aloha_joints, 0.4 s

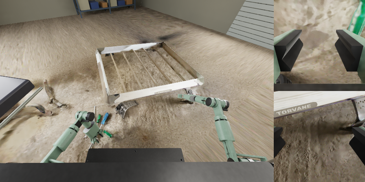R joints 108 -88 -67 -81 14 53 -7, 723 -423 313, 72 2 -69, -2 -100 -5, 75. L joints 69 109 -97 -63 -2 84 -75, 432 296 98, -10 -18 -98, 88 -47 -1, 42. Torso joints 184. Base. Camera 105 -1 1055, 67 -1 -74, -1 -100 1
[1.206, 1.897, -1.700, -1.102, -0.031, 1.460, -1.315, 0.56, 1.879, -1.534, -1.171, -1.407, 0.243, 0.934, -0.126, 1.00, 0.184, 0.000, 0.000, 0.000]

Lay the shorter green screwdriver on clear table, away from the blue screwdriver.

[1.206, 1.897, -1.700, -1.102, -0.031, 1.460, -1.315, 0.55, 1.879, -1.534, -1.171, -1.407, 0.243, 0.934, -0.126, 1.00, 0.184, 0.017, 0.010, -0.039]
